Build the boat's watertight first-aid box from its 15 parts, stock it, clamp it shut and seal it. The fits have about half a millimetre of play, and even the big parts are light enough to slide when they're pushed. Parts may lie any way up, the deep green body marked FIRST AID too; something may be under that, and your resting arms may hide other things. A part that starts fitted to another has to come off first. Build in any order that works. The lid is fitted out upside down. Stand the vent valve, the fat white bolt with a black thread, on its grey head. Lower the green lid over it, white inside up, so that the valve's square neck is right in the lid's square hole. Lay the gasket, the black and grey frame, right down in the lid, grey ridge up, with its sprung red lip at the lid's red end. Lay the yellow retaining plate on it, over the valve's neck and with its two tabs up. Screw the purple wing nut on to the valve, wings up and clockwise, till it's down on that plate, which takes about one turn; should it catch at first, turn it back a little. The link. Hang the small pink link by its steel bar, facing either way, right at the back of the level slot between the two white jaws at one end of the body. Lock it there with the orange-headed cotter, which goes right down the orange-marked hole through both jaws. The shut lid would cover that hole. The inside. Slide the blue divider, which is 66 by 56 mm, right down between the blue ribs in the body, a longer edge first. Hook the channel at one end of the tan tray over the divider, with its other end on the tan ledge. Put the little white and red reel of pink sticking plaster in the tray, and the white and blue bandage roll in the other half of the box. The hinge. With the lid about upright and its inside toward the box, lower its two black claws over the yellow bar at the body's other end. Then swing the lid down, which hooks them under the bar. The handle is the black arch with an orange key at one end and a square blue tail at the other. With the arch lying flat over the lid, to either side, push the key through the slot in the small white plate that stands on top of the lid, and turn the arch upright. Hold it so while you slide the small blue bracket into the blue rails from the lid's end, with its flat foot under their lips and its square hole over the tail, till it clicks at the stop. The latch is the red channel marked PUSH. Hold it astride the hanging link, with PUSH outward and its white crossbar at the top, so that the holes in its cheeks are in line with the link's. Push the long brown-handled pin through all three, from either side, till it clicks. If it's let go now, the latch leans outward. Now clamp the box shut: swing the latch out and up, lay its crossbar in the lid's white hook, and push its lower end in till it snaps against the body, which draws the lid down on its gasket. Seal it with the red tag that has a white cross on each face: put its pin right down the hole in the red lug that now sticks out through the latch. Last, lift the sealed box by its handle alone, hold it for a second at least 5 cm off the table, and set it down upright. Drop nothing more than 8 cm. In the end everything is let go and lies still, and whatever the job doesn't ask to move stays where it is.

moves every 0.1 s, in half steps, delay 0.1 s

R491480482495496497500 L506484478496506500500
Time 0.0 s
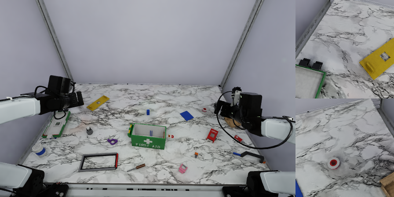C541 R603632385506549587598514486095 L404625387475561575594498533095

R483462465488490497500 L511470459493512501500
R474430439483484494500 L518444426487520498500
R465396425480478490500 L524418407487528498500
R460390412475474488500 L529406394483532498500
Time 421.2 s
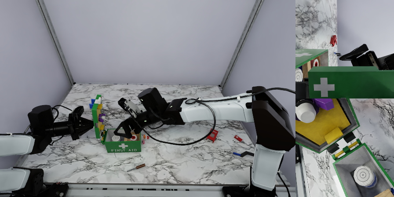C541 R476628346418556508535539585095 L449628351595511529512401499005

hold
hold
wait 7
L500500500
L500504500
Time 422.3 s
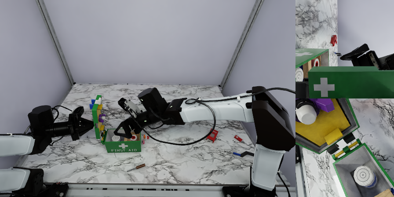C541 R476628346418556508535539585095 L449628351595511529512401499005

L500508500
L502512501
L502514501
L503514499
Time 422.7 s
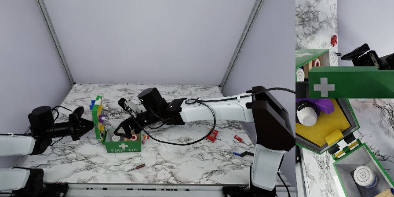C541 R476628346418556508535539585095 L449629351595511529512401499005

L503508499
L502506501
hold
hold
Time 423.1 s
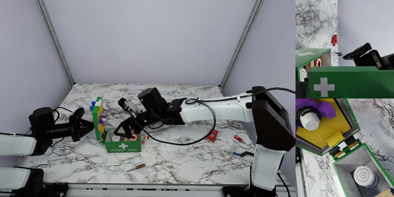C541 R476628346418556508535539585095 L449630351595511529512401498005

hold
hold
hold
hold
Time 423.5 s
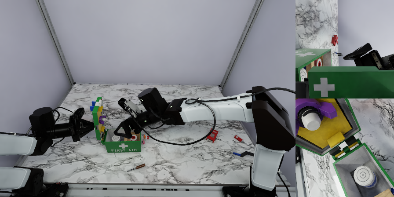C541 R476628346418556508535539585095 L449631351595511529512401499005

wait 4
L499502502
L500504500
L502506501
L503506499
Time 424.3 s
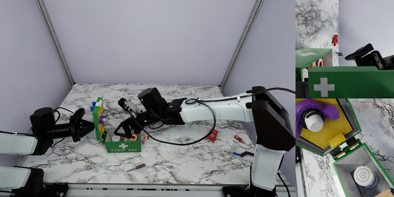C541 R476628346418556508535539585095 L449631351595511529512401500005

L502508496
L502508496
L500508496
L501508498
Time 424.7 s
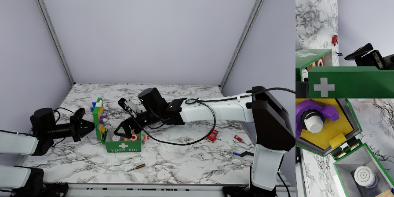C541 R476628346418556508535539585095 L449631351595510529511401497005

L499508497
L499508497
L499508497
L499508497
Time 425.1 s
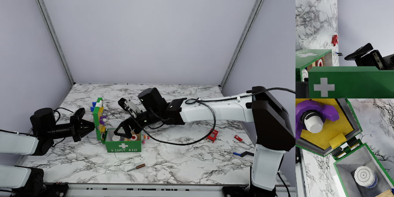C541 R476628346418556508535539585095 L449631351595510529511401497005

L499508497
L499508497
L501508498
L501508498
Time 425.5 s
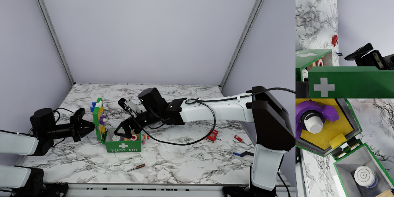C541 R476628346418556508535539585095 L449631351595510529511401497005

L501508498
L501506498
L501506498
L501506498
L501506498
L501506498
L501506498
L499506497
L500502500
L500500500
L500498500
L500496500
L500496500
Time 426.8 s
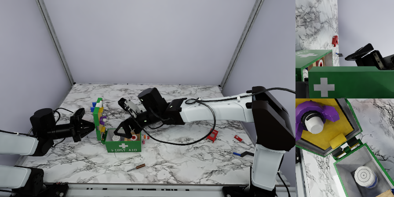C541 R476628346418556508535539585095 L449631351595510530512401497005

L500494500
L502494501
L501484503509504500496
L500480504514504498496
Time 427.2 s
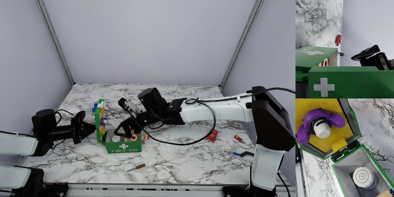C541 R476628346418556508535539585095 L449634350595514530513401505005

L500482504514504498496
L502480505517504497496
L502482505517504497496
L500480504516504499496
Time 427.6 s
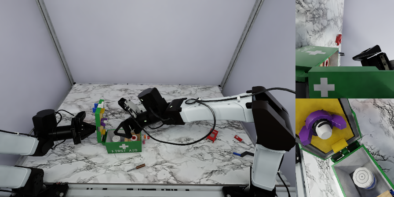C541 R476628346418556508535539585095 L449635350595514529513401506005

L500480504516504499496
L501480503514502498496
L501480503514502498496
L500480504514502498496
L501480503514502498496
L501480503514502498496
L501482503514502498496
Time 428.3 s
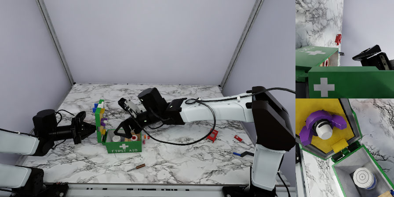C541 R476628346418556508535539585095 L449635350595513529512401505005

L501484503512502499496
L499488502509502500496
L499494502
L499496502
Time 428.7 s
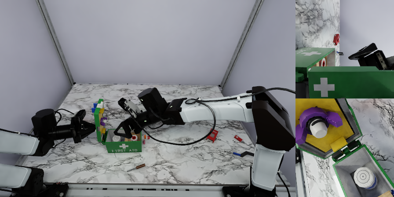C541 R476628346418556508535539585095 L450633351595512528512401500005

L499496502
L499496502
L499496502
L499496502
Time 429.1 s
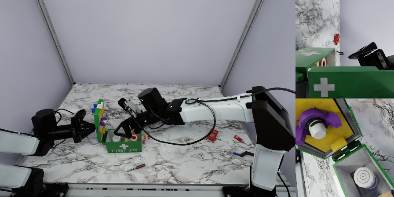C541 R476628346418556508535539585095 L450633350595511528512401499005

L499496502
hold
hold
hold
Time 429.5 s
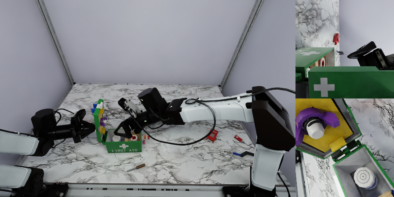C541 R476628346418556508535539585095 L450633350595511528512401498005

hold
hold
hold
hold
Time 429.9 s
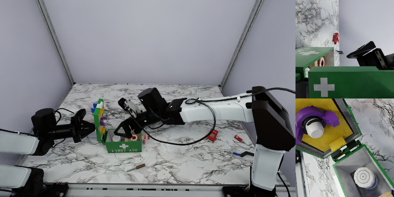C541 R476628346418556508535539585095 L450632350596511527512401499005

L502500501
L504498502500496500496
hold
L503500504
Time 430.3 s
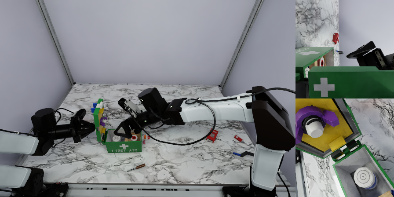C541 R476628346418556508535539585095 L450632350596511527512401498005

L503504504
L503504504
L500506504
L499506502
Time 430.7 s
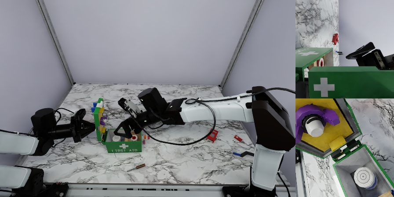C541 R476628346418556508535539585095 L450632351595511528512401499005

L497508501
L497510501
L496512498
L497514496
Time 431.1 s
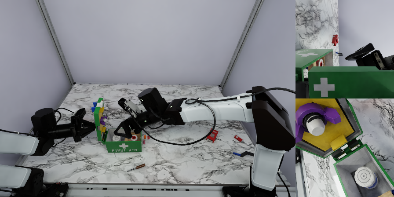C541 R476628346418556508535539585095 L450632351595511529512401498005

L497516496
L498520495
L496520494
L496518494
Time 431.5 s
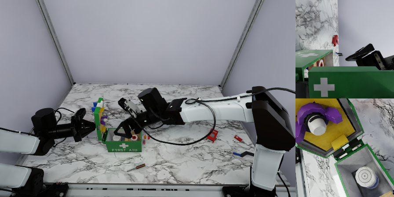C541 R476628346418556508535539585095 L450632351595510529511401497005

L497516492
L497516492
L497518492
L497516492
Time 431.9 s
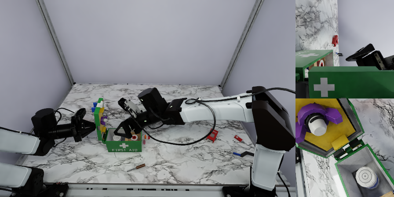C541 R476628346418556508535539585095 L450632351595510529511401497005

L498514495
L497504496
hold
hold
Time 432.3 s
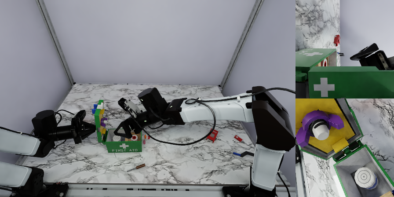C541 R476628346418556508535539585095 L450634351595511529512401499005

hold
hold
hold
hold
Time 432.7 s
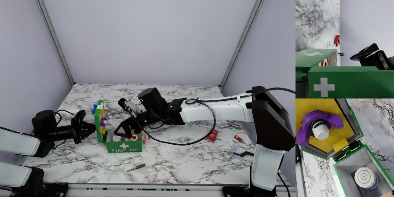C541 R476628346418556508535539585095 L450634351595511529512401499005

hold
L503502499
L507504499
L504506500
L504508502
L502508501
L502508501
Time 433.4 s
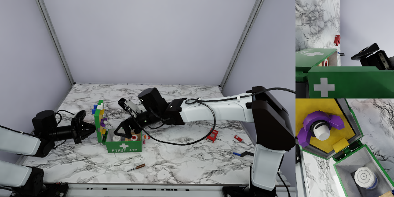C541 R476628346418556508535539585095 L450635351595511529512401499005

L502506501
L500506500
hold
hold
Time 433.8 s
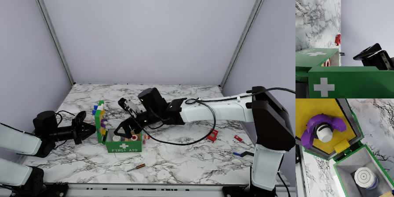C541 R476628346418556508535539585095 L450636351595511529512401499005

hold
hold
hold
hold
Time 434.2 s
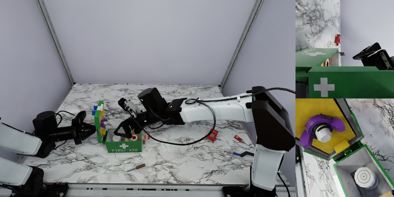C541 R476628346418556508535539585095 L450636351595511529512401498005

hold
L502504501
hold
L502504501
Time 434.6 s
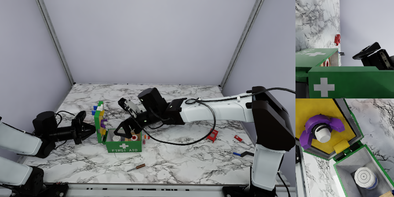C541 R476628346418556508535539585095 L450636351595510529512401497005

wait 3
R521484508501504498500 L499504502
R541466515504508495500
R570438525507512495500
R595408532510516494500
R618400537512520493500
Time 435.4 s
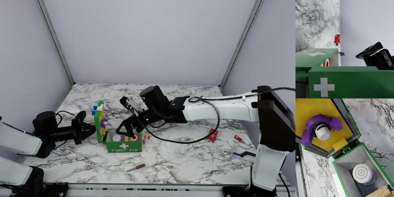C541 R480624347419557510537538585095 L450636351595510529511401498005

R629412531512522488500
R624444519510518485500
R617474510505516480500
R608492505503516479500
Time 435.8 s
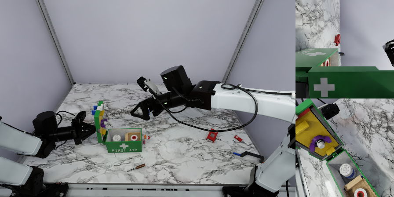C541 R496605353419554523545532583095 L450636351595510529511401498005

R606500502504516478500
R607496498503516479500
R608492496505516480500
R609494495504516482500
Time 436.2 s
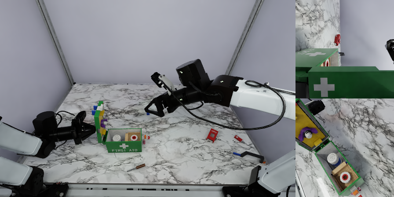C541 R510601353425558530553527581095 L450636351595510529511401498005

R611500491504516482500
R608508487503514479500
R608512483503514479500
R608514479503514479500
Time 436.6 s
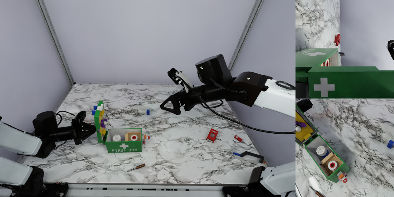C541 R526596352430560538560521577095 L450636351595510529511401498005

R606520478503516479500
R606524473501516479500
R604528472501516479500
R602532471500516478500
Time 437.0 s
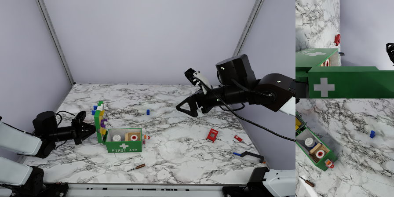C541 R539595349435562545566516574095 L450636351595510529511401498005

R602540467500516478500
R601546466500516478500
R600552463500516478500
R592556464498514477500
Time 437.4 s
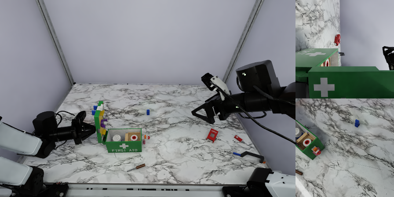C541 R553597344442564551572510569095 L450636351595510529511401498005

R580556467497512479500
R567556470494510480500
R558554477494510480500
R547546480495508482500
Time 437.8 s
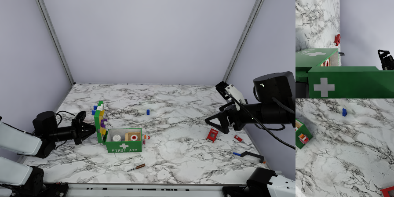C541 R564601339448565556576505565095 L450636351595510529511401498005

R540544486494508484500
R536540486495506487500
R532534489496506489500
R528534489496506489500
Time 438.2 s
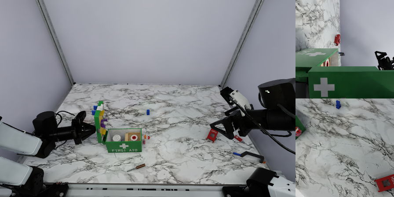C541 R569604337452567557578502563095 L450636351595510529511401498005

R525532490496506489500
R525532490496506489500
R524530492495506491500
R519528493495504491500
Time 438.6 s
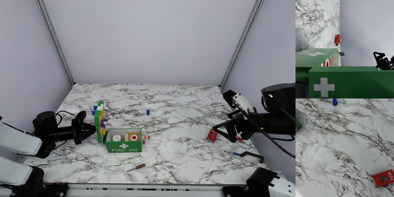C541 R571606336454567559579501562095 L450636351595510529511401498005

R515526496495504491500
R512524497495502491500
R512522497495502493500
R511520496495502493500
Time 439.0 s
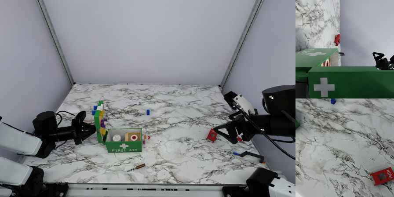C541 R572607335455567559579500561095 L450636351595510529511401498005

R511520496495502493500
R508518497495502493500
R505512498
R504506500
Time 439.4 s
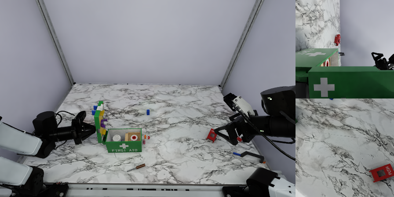C541 R573609335457569558580499560095 L450636351595510529511401498005

hold
hold
hold
L503500499499500506496
L505500498499500511496
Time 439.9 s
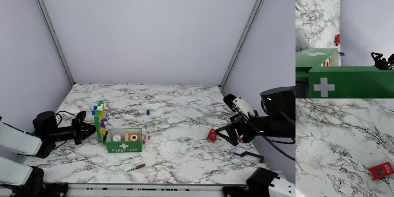C541 R573609335458570558580499560095 L450636351595511529512401498005

L509496500499500520496
L511498501497502525496
L513498502496504531496
L515498501498504537496
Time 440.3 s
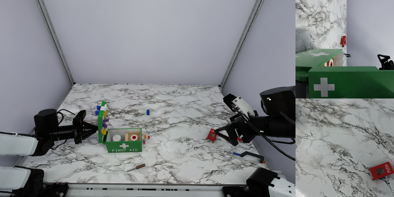C541 R573609335458570558580499560095 L450635351593519530520402499005

L515498501499502539496
L513498500500502542496
L513500500500500542496
L513500500499500544496
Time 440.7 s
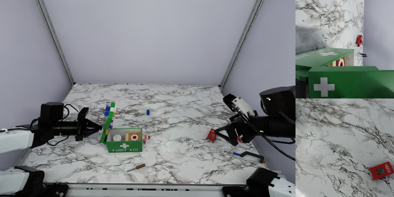C541 R573609335458570558580499560095 L453635351588537529539408500005

L512502499499500544496
L512502499497500543496
L511504501498500541496
L508506502496498540496
